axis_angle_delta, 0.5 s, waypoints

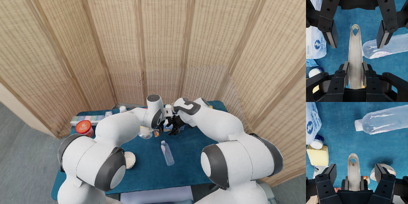R 473 -82 195, -5 60 -80, -100 -8 1, 58. L 471 -33 198, 1 -15 -99, -100 -8 1, 19. Camera -79 4 1099, 67 2 -74, 0 -100 -3

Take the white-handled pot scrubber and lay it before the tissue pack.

right position: 0.2 0.4 -0.6; rotation: 0.50 -0.86 0.10 0.3; gripper: 5.8
left position: 0.1 -0.1 -0.2; rotation: -0.31 0.26 -0.91 0.2; gripper: 0.0
